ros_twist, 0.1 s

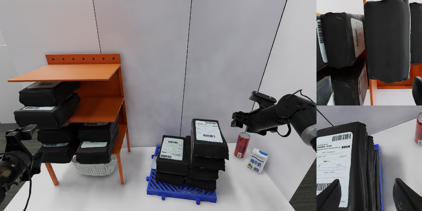R 398 -338 345, 71 11 -70, -17 -94 -31, 55. L 301 338 373, 99 12 -7, 8 -7 99, 89. Camera -90 -22 683, 89 -2 -45, -3 -100 -1

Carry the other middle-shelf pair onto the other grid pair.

right_twist: {linear: {x: -0.005, y: 0.024, z: 0.003}, angular: {x: -0.24, y: -0.09, z: 0.15}}
right_gripper: {position: 0.055}
left_twist: {linear: {x: -0.005, y: 0.035, z: 0.028}, angular: {x: -0.09, y: 0.04, z: 0.14}}
left_gripper: {position: 0.090}
